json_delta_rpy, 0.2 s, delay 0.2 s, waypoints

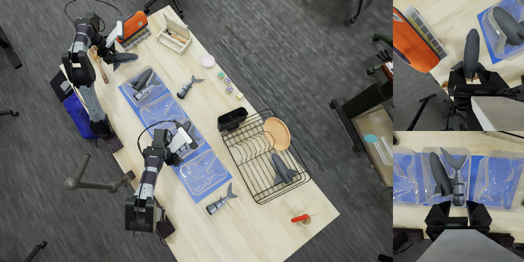R 231 -42 73, 34 3 -94, 7 -100 0, 57. L 251 581 94, 21 -11 -97, -49 -87 -1, 47. Camera 180 -306 1258, 16 24 -96, 82 -57 0

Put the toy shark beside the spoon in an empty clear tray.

{"right": {"position": {"x": 7.7, "y": -3.0, "z": 38.0}, "rotation": {"roll": -0.5, "pitch": 0.6, "yaw": -0.1}, "grip": 0.75}, "left": {"position": {"x": 1.0, "y": -51.4, "z": 64.1}, "rotation": {"roll": -1.3, "pitch": -0.1, "yaw": 5.6}, "grip": 0.04}}
